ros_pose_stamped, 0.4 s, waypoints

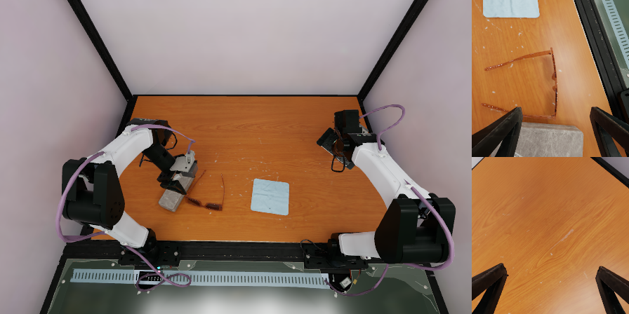R 340 -337 148, 49 -25 -84, -66 -74 -17, 94. L 208 184 132, -30 -51 -81, -95 26 19, 69. Camera -113 2 846, 51 2 -86, 2 -100 -2
right_pose: {position: {x: 0.3395, y: -0.3367, z: 0.1482}, orientation: {x: 0.887, y: -0.363, z: 0.283, w: 0.022}}
right_gripper: {position: 0.0936}
left_pose: {position: {x: 0.2083, y: 0.1844, z: 0.1321}, orientation: {x: 0.598, y: -0.739, z: 0.109, w: 0.289}}
left_gripper: {position: 0.0692}

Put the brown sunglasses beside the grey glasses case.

right_pose: {position: {x: 0.3397, y: -0.3367, z: 0.1483}, orientation: {x: 0.887, y: -0.363, z: 0.284, w: 0.022}}
left_pose: {position: {x: 0.2008, y: 0.1905, z: 0.1431}, orientation: {x: 0.596, y: -0.746, z: 0.091, w: 0.283}}
left_gripper: {position: 0.0701}
